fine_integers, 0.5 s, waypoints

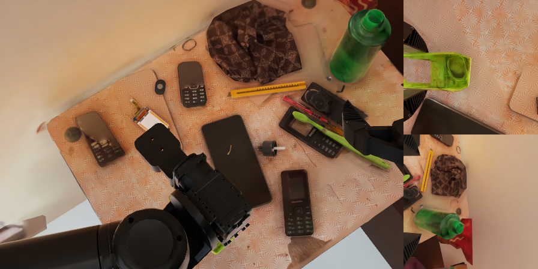R 369 -236 224, 82 9 -57, 13 -99 3, 94. L 265 18 53, -1 0 -100, 48 -88 0, 49. Camera 153 52 850, 31 -7 -95, -21 -98 0
36854,-23570,22380,-27494,-2012,-14376,9440,26505,1801,5305,-30449,-7722,83,4895

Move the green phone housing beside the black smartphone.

36854,-23570,22380,-27494,-2012,-14376,9440,23952,-1677,3782,-29894,-9508,81,3772
